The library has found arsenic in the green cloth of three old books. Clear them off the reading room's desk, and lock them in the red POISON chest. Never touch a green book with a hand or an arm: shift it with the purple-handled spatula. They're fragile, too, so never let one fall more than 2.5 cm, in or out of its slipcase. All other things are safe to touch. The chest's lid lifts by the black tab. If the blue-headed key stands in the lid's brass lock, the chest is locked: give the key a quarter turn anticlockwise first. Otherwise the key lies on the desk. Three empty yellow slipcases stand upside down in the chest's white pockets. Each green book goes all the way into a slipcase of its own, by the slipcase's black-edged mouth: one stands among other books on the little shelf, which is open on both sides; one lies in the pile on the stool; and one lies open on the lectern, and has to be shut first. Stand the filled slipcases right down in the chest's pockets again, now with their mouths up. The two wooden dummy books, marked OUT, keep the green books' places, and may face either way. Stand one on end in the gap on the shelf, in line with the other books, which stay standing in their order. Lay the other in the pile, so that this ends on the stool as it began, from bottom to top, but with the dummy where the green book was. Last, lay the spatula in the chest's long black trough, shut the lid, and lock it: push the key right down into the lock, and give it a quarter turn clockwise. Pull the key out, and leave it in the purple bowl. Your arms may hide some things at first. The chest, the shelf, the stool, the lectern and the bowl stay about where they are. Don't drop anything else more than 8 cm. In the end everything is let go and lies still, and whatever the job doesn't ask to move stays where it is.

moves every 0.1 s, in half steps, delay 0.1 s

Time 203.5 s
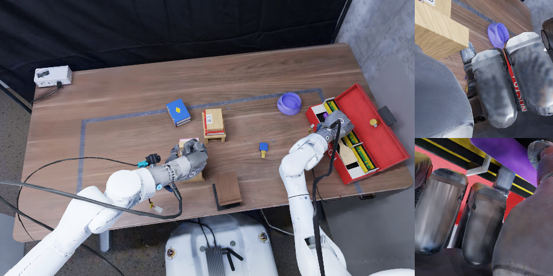C564 R620739383526591533410535474016e575701257 L486695341492531595600500508059e400660228

R498516502
R498516500
R498514500
R496514499
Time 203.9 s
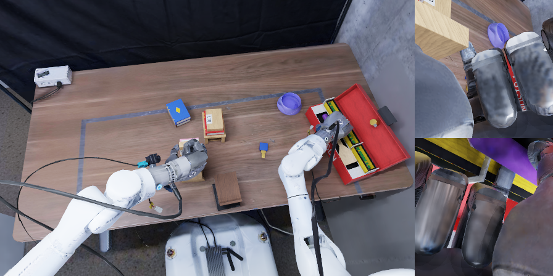C564 R620741383526591534410535474016e574701257 L486695341492531595600500508059e400660228

R496516499
R500500500500500500490
R500500500
R500500502
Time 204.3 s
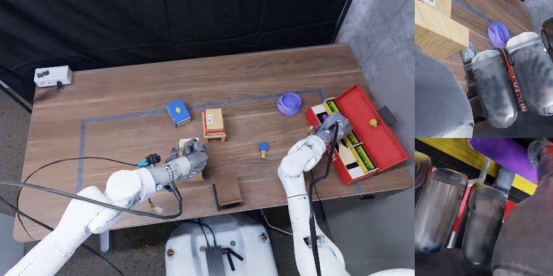C564 R620741383526590534410536474016e574701257 L486695341492531595600500508059e400660228

hold
hold
L498502502
L496504501
L494510501
